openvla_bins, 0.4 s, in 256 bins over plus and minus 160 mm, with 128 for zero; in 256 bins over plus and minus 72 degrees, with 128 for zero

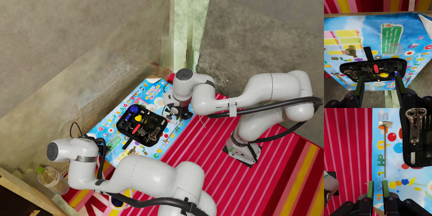R 92 53 1261, 0 56 83, -83 -46 31, 17. L -281 182 1195, 34 8 94, -80 -50 33, 53. Camera 1231, 0 -55 -84

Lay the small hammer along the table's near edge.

done
